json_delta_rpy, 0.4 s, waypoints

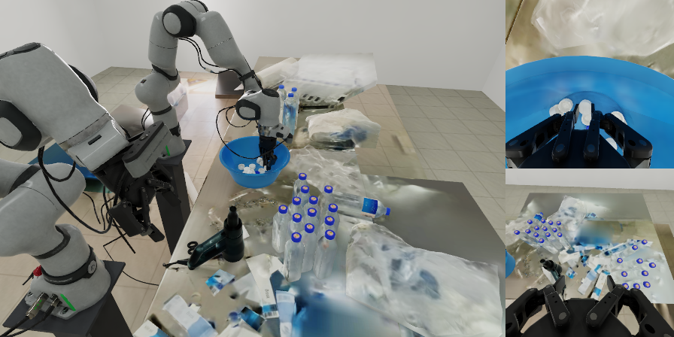R 349 -449 397, 48 -1 -88, -1 -100 1, 90. L 492 269 27, 0 0 -100, 51 -86 0, 29. Camera 552 -826 816, -9 80 -59, 99 11 0

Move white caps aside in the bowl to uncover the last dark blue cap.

{"left": {"position": {"x": 6.5, "y": 2.1, "z": -3.0}, "rotation": {"roll": -0.1, "pitch": -0.1, "yaw": 0.0}, "grip": 0.44}}
